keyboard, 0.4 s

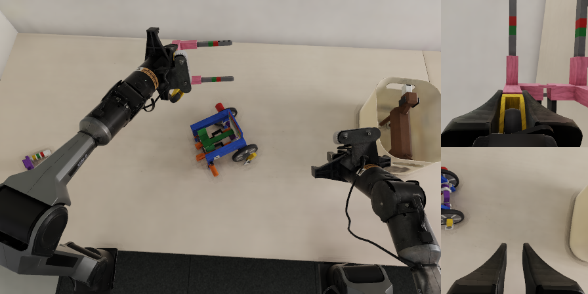R 264 678 249, -10 79 61, 99 1 15, 16. L -109 610 481, 30 43 85, 7 88 -47, 20. Camera 878, 0 93 37, 100 0 0

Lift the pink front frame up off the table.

R> x1 L> d41 r42 s38 i17 e18 j14 x20
